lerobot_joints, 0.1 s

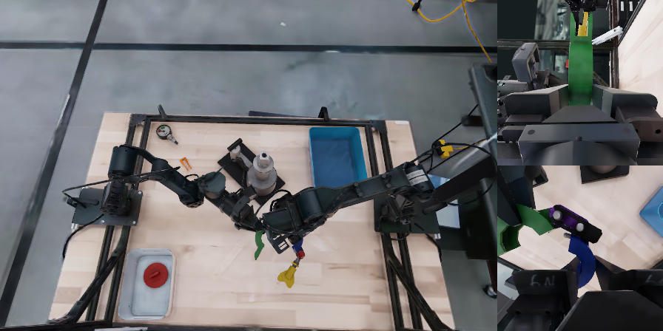R joints 18 109 100 -80 0 69, -99 -113 161, 1 0 -100, 60 -80 1, 19. L joints 3 115 43 73 38 -91, -95 -13 160, -59 -81 1, -2 0 -100, 24. Camera -297 23 1031, 42 1 -91, 3 -100 1
{"right_j1.pos": 17.5, "right_j2.pos": 109.4, "right_j3.pos": 99.6, "right_j4.pos": -80.2, "right_j5.pos": 0.3, "right_j6.pos": 69.2, "right_grip.pos": 24, "left_j1.pos": 3.1, "left_j2.pos": 115.1, "left_j3.pos": 42.8, "left_j4.pos": 73.0, "left_j5.pos": 38.2, "left_j6.pos": -91.1, "left_grip.pos": 30}

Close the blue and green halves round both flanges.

{"right_j1.pos": 17.5, "right_j2.pos": 109.4, "right_j3.pos": 99.6, "right_j4.pos": -80.2, "right_j5.pos": 0.2, "right_j6.pos": 69.2, "right_grip.pos": 0, "left_j1.pos": 3.1, "left_j2.pos": 115.2, "left_j3.pos": 42.8, "left_j4.pos": 73.2, "left_j5.pos": 38.2, "left_j6.pos": -91.1, "left_grip.pos": 0}
